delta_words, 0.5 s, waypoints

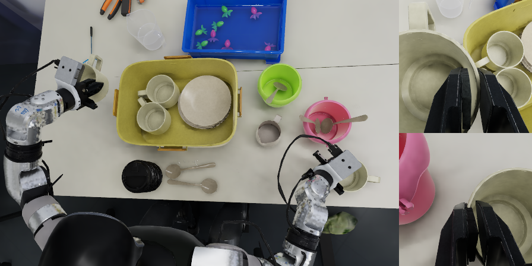R 223 812 54, 57 67 48, 65 -1 -76, 10. L -383 648 245, 29 76 58, 90 -2 -43, 9. Camera 874, -18 97 16, 98 18 0

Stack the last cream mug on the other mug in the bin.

R up 4 tipaway 0 close 10 L right 78 up 5 near 6 cw 15 tipleft 1 close 9
